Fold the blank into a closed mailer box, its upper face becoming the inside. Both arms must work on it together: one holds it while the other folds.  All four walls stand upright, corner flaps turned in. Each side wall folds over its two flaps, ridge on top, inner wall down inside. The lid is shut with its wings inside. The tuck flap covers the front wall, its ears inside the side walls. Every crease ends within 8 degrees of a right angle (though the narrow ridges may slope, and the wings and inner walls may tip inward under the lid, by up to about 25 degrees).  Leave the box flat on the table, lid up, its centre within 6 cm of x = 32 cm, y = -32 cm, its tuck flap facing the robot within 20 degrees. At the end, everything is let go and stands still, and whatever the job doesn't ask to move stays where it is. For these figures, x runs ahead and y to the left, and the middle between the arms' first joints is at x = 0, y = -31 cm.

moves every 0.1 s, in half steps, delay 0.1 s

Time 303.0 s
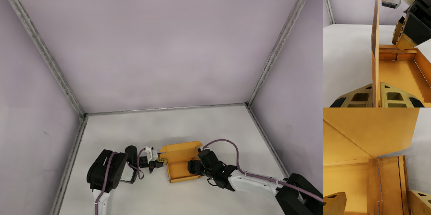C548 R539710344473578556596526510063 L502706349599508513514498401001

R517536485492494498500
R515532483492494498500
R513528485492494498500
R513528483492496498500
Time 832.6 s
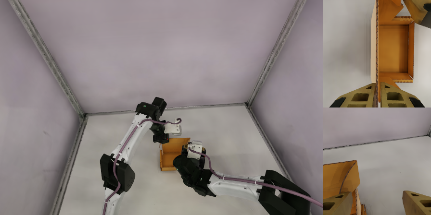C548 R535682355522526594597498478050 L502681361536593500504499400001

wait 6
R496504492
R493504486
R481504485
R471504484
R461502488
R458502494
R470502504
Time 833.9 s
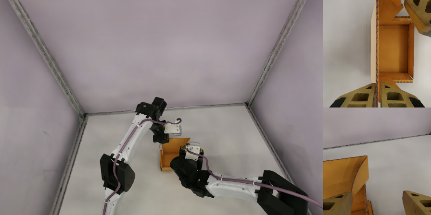C548 R531682354520527594598499479050 L502681361536593500504499400001

R483504511498504494500
R495504518498504494500
R501502522498504494500
R499502518498502494500
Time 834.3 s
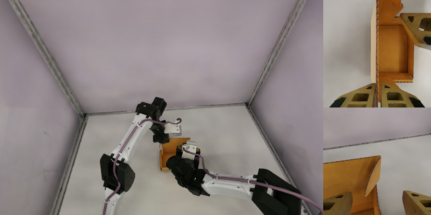C548 R528682355520527594598500479050 L502681361536593500504499400001

R497500516
R497500512
R505498512
R511498511
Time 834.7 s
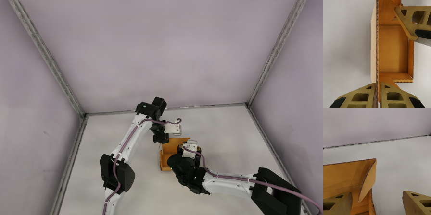C548 R530682356522527594597497478050 L502681361536593500504499400001

R518500507
R512500503
R510492501
R510484499504498506500
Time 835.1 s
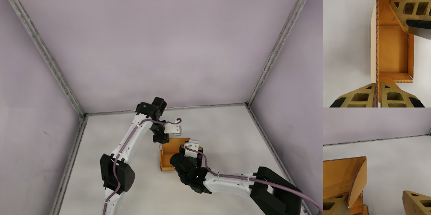C548 R533685357523528593597494478050 L502681361536593500504499400001

R510482499504500506500
R512482499504500506500
R512482499504500506500
R510484499
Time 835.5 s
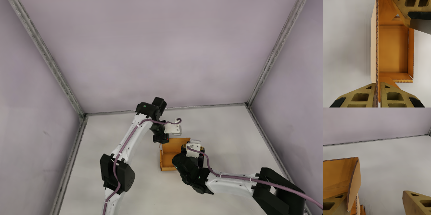C548 R534684357523528593597495478050 L502681361536593500504499400001

R506484500
R500484502
R500486500
R498486500
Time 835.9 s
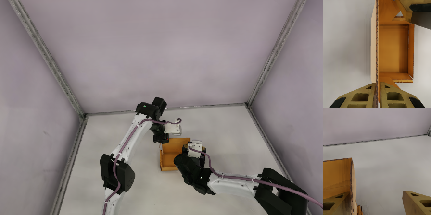C548 R536684357523528593597495477050 L502681361536593500504499400001

R500486500
R500488500
R498492500
hold
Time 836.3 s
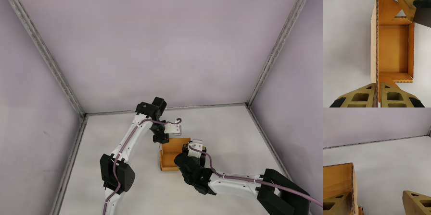C548 R536683357522527594597497478050 L502681361536593500504499400001

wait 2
R502500500
R504500500
R506500500
R508500500
R506500500
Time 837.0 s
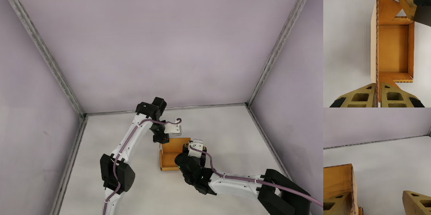C548 R536683357522527594597497478050 L502681361536593500504499400001

hold
hold
hold
R494498498
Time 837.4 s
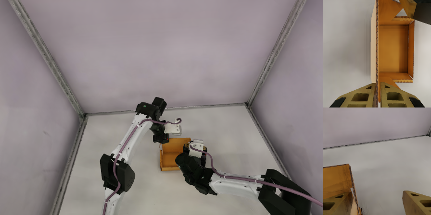C548 R536683357522527594597497478050 L502681361536593500504499400001

R488498493
R485498481
R484498467
R484498457
R488496455
R498496460500506496500
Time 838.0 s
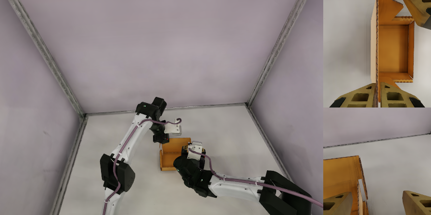C548 R533683354519528594598499480050 L502681361536593500504499400001

R504500470500506494500
R501502476496496494520
R497502480494486494520
R493506480490478493511
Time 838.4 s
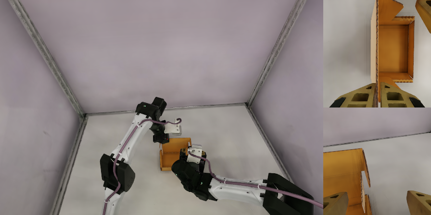C548 R533683351519528594598500480059 L502681361536593500504499400001

R483508481488470495500
R475508487488468499500
R473510489488466499500
R476506491492474500500
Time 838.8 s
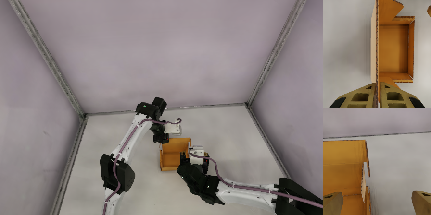C548 R533683347507533594600497493070 L502681361536593500504499400001

R482506495496484500500
R488504499498492500500
R492502502
R496502502
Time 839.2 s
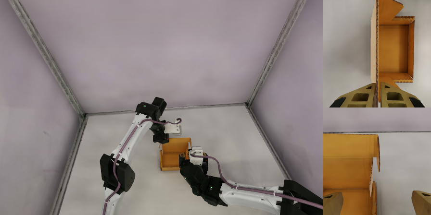C548 R531684346500535593600497501070 L502681361536593500504499400001

R496502502
hold
hold
R495494520500500500471
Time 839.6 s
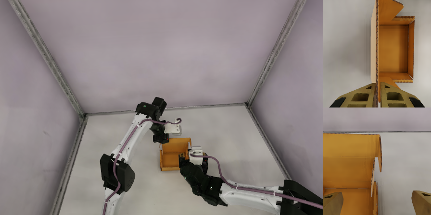C548 R530684347499536593600498502070 L502681361536593500504499400001

R492486540500500500471
R489486547500500500484
R479488547
R476496539
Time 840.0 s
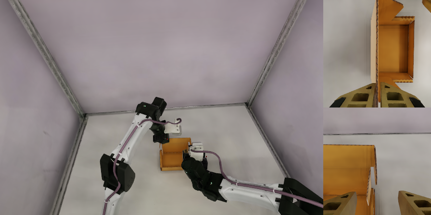C548 R531682351500536593600498501041 L502681361536593500504499400001

R476500535
R471498526
R465496518
R467496510
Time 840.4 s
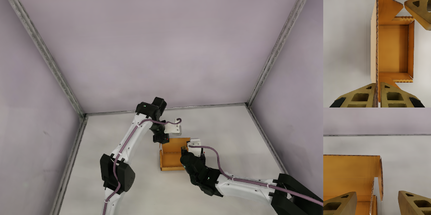C548 R530682355500536593600497501041 L502681361536593500504499400001

R472498506
R476500505
R476500505
R478500503
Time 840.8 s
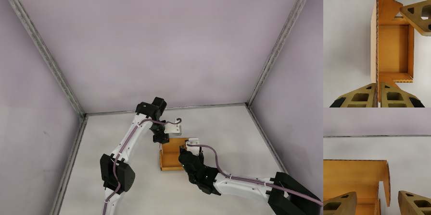C548 R528682356500536593600497501041 L502681361536593500504499400001

R480500503
R482500501
R482500501
R488500501
R496500500
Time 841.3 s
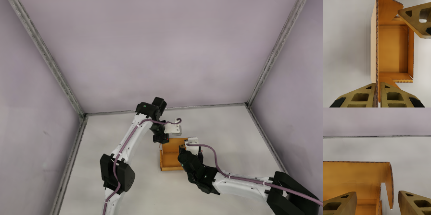C548 R527682357500536593600498501041 L502681361536593500504499400001

R504500498
R510500497
R514500495
R519502491
R517502489
R515498491
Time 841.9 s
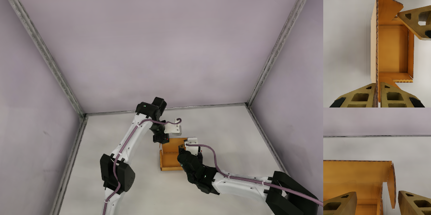C548 R527683357500536593600497502041 L502681361536593500504499400001

R510492493
R510488495
R510490495
R510490495
R508492496
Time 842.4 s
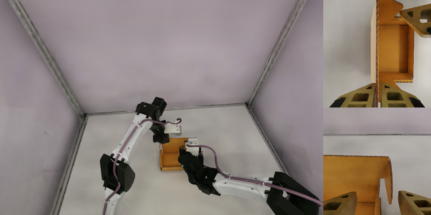C548 R528683356499536593600497502041 L502681361536593500504499400001

R506496498
hold
hold
hold
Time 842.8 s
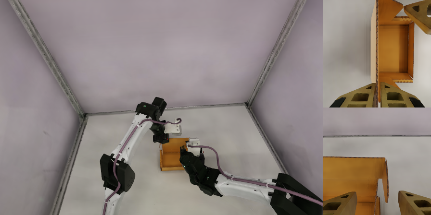C548 R529682355499536593600498502041 L502681361536593500504499400001

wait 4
R494500506
R488500507
R483500511
R483498511
R479498511
R475500511
R471504510
R472508508
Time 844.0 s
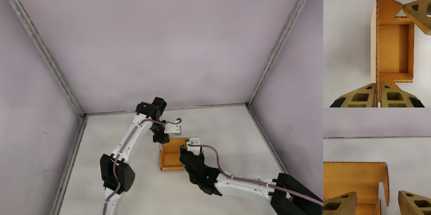C548 R528681356498535594600498502041 L502681361536593500504499400001

R476510505
R482510505
R484510503
R484510503
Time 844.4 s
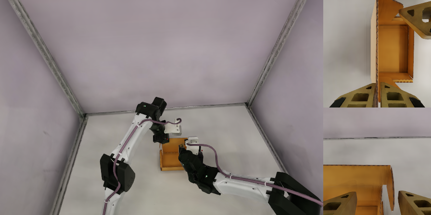C548 R527681357498535594600499502041 L502681361536593500504499400001

R484510503
R488510501
R494508498
R500504498
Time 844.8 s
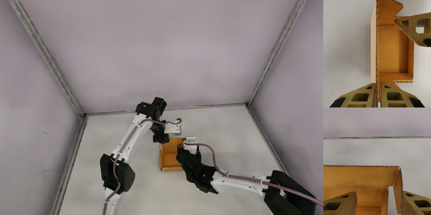C548 R525682358498535594600498503041 L502681361536593500504499400001

R502504498
R502502498
R502504498
R502504498
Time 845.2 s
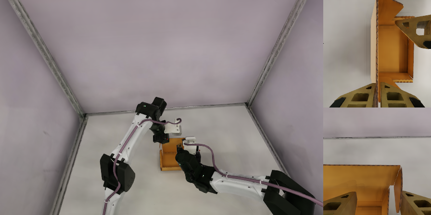C548 R525682357499535594600498502041 L502681361536593500504499400001

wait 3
R508500500
R514500499
R518500499
R522500495
R525502491
R529500488
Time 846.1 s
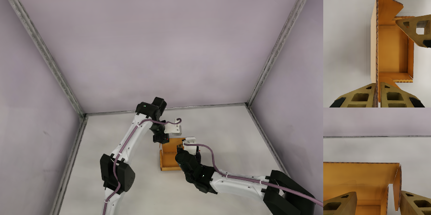C548 R526683357500536593600497502041 L502681361536593500504499400001

R527492489
R520484493
R516482497
R514486497
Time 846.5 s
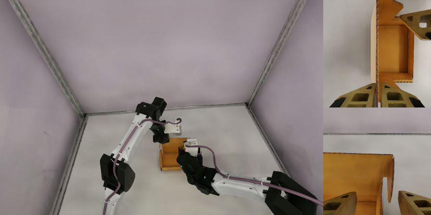C548 R527684356500537593600496502041 L502681361536593500504499400001

R514488497
R514488497
R512488501
R506492502
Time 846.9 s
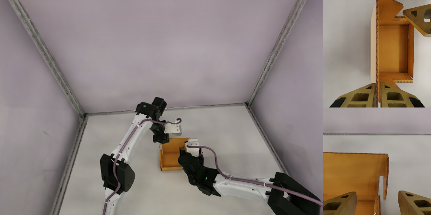C548 R529683355500536593600496501041 L502681361536593500504499400001

R500496504
R496500502
R496498502
hold
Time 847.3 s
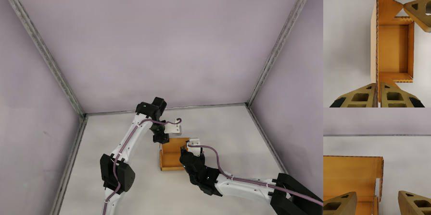C548 R529682355499536593600497502041 L502681361536593500504499400001

hold
hold
hold
hold
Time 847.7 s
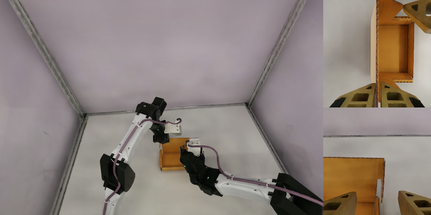C548 R529682356499536593600498502041 L502681361536593500504499400001

hold
R504502470 L500500500500500500514
R507504440 L502500500500500500512
R509502436 L500500500500500500509
R512500455498494498529 L500498500500500500514
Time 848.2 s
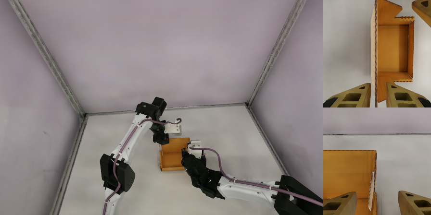C548 R530682352497536593600498504041 L502681361536593500504499400012

R527506479494488496529 L502500500500500500514
R533514490490478491516 L502500500500500500508
R528512498488472491500
R516506499488466493500 L500490500501502488500
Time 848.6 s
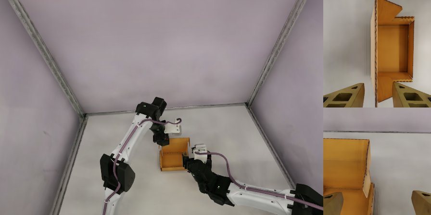C548 R534682348492537592600498509070 L502681361536593500504499400026

R508506498488462495500 L500480500501502478500
R506508496488462493500 L498470498500502470500
R504512494488462493500 L498456500504502466500
R502514492488460493500 L494446504506502464500
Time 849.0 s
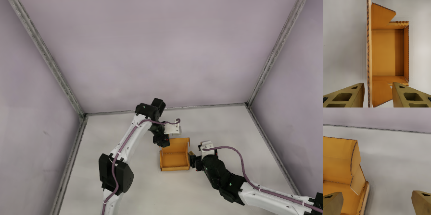C548 R539681349480541589597498523070 L503681360543590498503496400026

R505518488486460493500 L496444502506502464500
R505520488486460491500 L488442497506502460500
R503522486484460491500 L478440495504504456500
R503524484484460491500 L458444490504504458534
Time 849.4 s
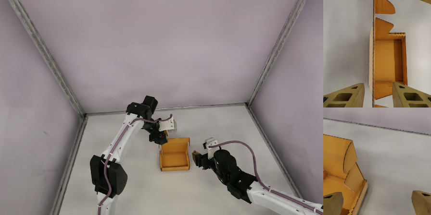C548 R543681350470543585594499534070 L502675360554584499503497400026

R503526482482460491500 L445446489506504462534
R503524480484460493521 L431464476506504472518
R501520480484460493521 L428478470505506478500
R493514482486468495511 L447486473505506484500
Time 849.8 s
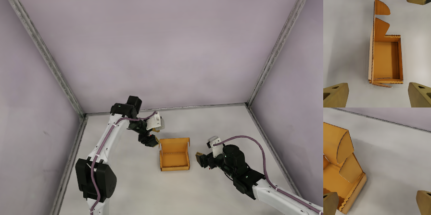C548 R547683351458548577587498549085 L491669359567574500505496400059

R483512485488464495500 L451496471505506486500
R476508493490458495500 L450504465505506488500
R476506503492454496500 L460516464503506490500
R473510509492450496500 L468520470505504490500
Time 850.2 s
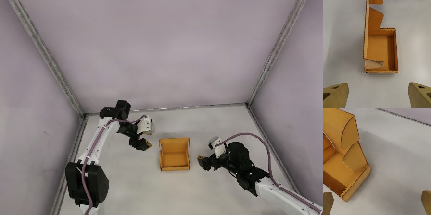C548 R548684350449552569580498560090 L482670355570572500504496400059

R470516504490444493500 L483524475507504490500
R470518502490442493500 L489528473507504490500
R470516498490440495500 L489532477507502490500
R472518494490442495500 L489534479509500490500
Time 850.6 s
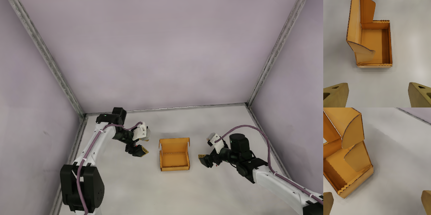C548 R547686354438555556565496576090 L479676350571571498502495400059

R474520491488444495500 L489536481509500490500
R475520489486446495500 L491538481509500488500
R477520487486450497500 L497546488509500488500
R481522485484452497500 L505554490507500488500
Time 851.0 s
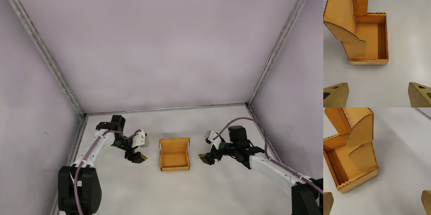C548 R545687356429558541546494589090 L478684346572570499502496400059

R483524483484456499500 L512560497507500488500
R485524483482458499500 L516564499507500488500
R485522479482460499500 L520568503507500488500
R485520479480462499500 L524574503503500490500
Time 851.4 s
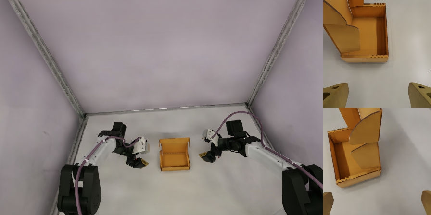C548 R543689358425560527529493595090 L478693345573568501502498400059

R487520477480464501500 L522556501501500490500
R489520477480466501500 L518542499496500492500
R489522475478468501500 L510526495494498492500
R489520475478468501500 L508520492492498494500
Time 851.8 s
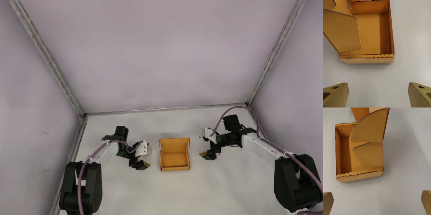C548 R543690360424563516514492599090 L480699347574567504502503400059

R471516472478476503500 L507520486490500493500
R456516470478484505500 L507520484488500493500
R440514467476490507500 L507520484488500495500
R428514470478492507500 L505514488492500498500
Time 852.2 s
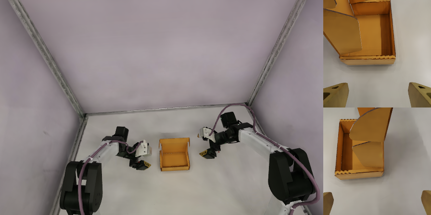C548 R541691360424564509505492600090 L481700346576565503502502400059

R443516475478494505500 L502506494
R449516485480498505500
R454518490482500503500
R450516491484500503500
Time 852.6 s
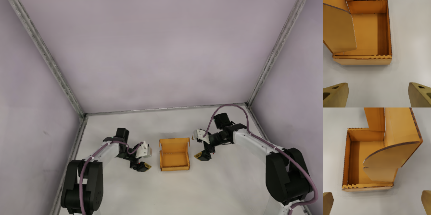C548 R535691358423564505502495600090 L481702345576565501503499400059

R458516490484498503500
R464520492484500501500
R470522494484500501500
R466522494484500499500
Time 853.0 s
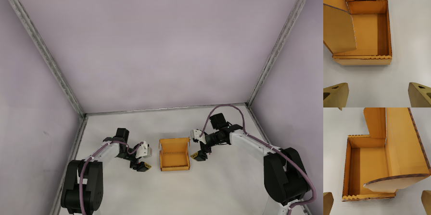C548 R530691357422563505502496600090 L481702345576565501502499400059

R464520492486498499500
R464520492486498499500
R466518494488500499500
R474518497488500499500
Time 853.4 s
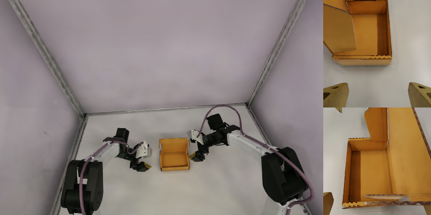C548 R527691357422563504502497600090 L481702345576565501502499400059

R478518497488500499500
R482518495486500499500
R484518493486498499500
R484520493486498499500
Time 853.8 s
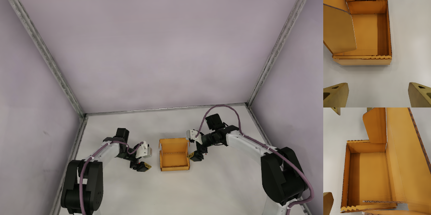C548 R526691357422562505503496600090 L481702345576565501502499400059

R484520493486498499500
R486516491488498499500
R490506491492498500500
R496498492494498500500
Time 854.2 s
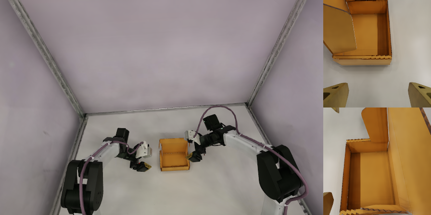C548 R524694357422563502503500600090 L481702345576565501502499400059

R500498494
R502502492
R503506490
R502504492
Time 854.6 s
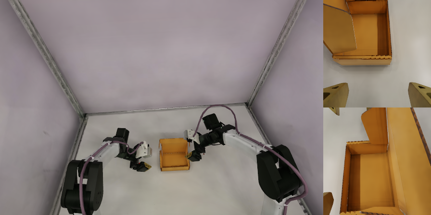C548 R524693358422563502502500600090 L481702345576565501502499400059

R500502496
hold
hold
hold
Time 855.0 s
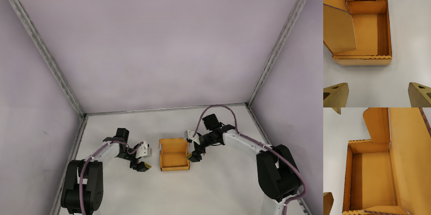C548 R524693357423564501502502600090 L481702345576565501502499400059

hold
hold
R495500490 L500502496500494498481
R489500479 L499504490500488498481
